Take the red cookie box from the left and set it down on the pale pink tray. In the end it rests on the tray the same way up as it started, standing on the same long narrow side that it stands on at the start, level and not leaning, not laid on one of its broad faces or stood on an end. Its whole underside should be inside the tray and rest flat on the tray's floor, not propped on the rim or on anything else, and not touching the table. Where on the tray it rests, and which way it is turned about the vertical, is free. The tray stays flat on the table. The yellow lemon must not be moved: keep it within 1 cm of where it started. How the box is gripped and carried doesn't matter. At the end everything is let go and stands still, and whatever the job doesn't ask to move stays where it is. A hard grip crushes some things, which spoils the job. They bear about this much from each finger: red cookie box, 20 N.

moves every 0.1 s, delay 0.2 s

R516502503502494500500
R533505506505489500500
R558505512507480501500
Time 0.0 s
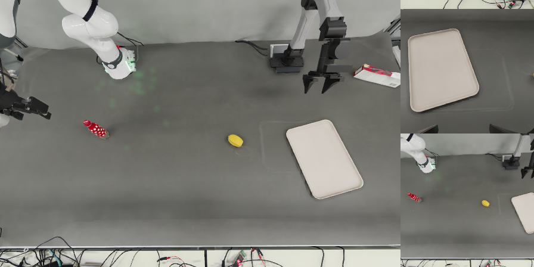C570 R615703367497566425400498502074

R574507517510475501500
R579513527513472503500
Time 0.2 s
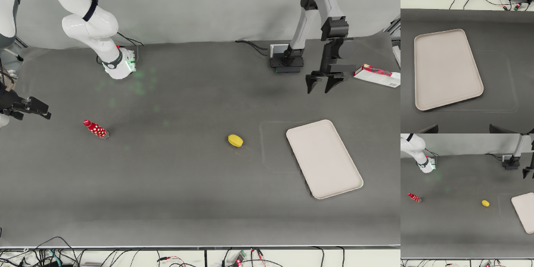C570 R621702367503565424400498495074

R577519534515472505500
R573523543516472507500
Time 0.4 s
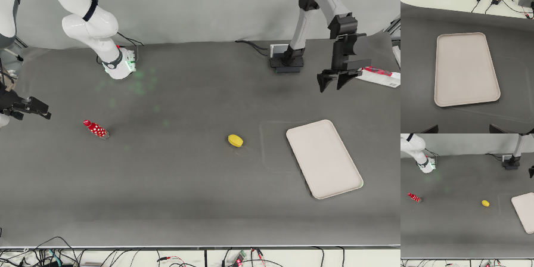C570 R632700367511565425401498483074

R569523549516472508500
R563521555515472509500
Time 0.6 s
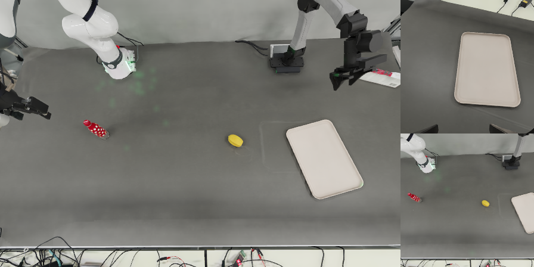C570 R651700372526567431407498463074

R558520560514472510500
R550519561512473510500
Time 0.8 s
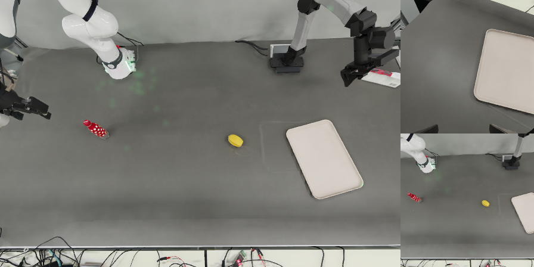C570 R664701378536570439415498447074

R544518560511474510500
R530517548509480510500
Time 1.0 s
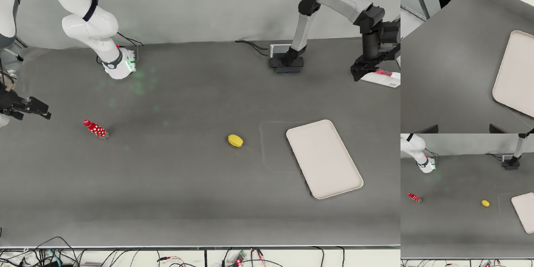C570 R676701387544573448425498434074

R520516538508485509500
R507516523507492508500
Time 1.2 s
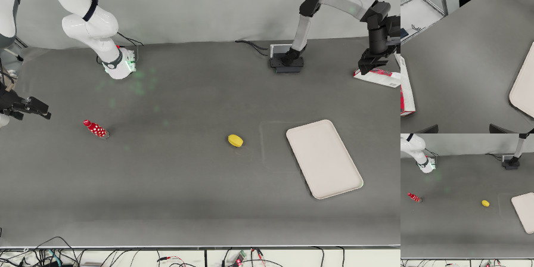C570 R686702396549575456435498424074

R499516513506496508500
R495515507506498507500
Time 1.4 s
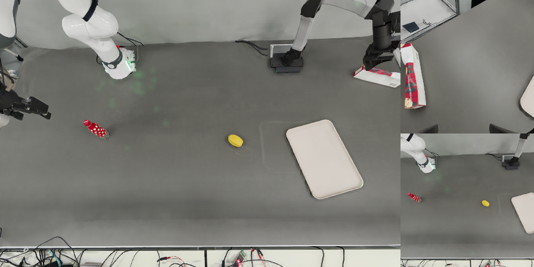C570 R690702401552576461442498419074

R495515506505499507500
R495515505505499507500
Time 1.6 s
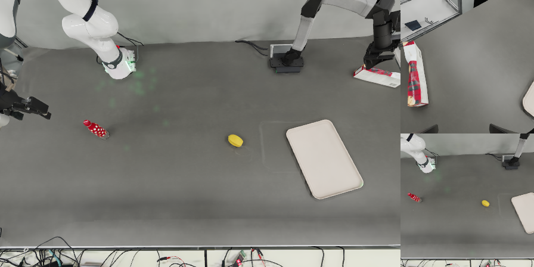C570 R691702402552576462443498418074

R495515506505499507500
R495513504505499506500
